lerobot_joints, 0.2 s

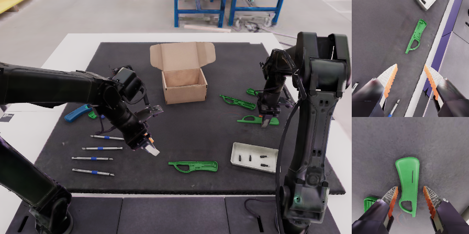R joints -3 129 90 -53 1 89, 406 -341 14, -2 0 -100, -99 13 2, 54. L joints -32 82 47 -37 27 27, 204 66 111, -2 -53 -85, -90 -36 25, 56. Camera -220 -7 623, 73 0 -69, 0 -100 -1
{"right_j1.pos": -3.4, "right_j2.pos": 128.7, "right_j3.pos": 89.7, "right_j4.pos": -52.7, "right_j5.pos": 0.6, "right_j6.pos": 89.1, "right_grip.pos": 59, "left_j1.pos": -31.7, "left_j2.pos": 81.7, "left_j3.pos": 47.1, "left_j4.pos": -36.9, "left_j5.pos": 26.6, "left_j6.pos": 27.0, "left_grip.pos": 62}

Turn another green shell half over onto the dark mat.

{"right_j1.pos": -3.4, "right_j2.pos": 128.7, "right_j3.pos": 88.9, "right_j4.pos": -51.5, "right_j5.pos": 0.5, "right_j6.pos": 89.2, "right_grip.pos": 15, "left_j1.pos": -30.7, "left_j2.pos": 82.2, "left_j3.pos": 47.8, "left_j4.pos": -37.2, "left_j5.pos": 28.6, "left_j6.pos": 25.7, "left_grip.pos": 62}
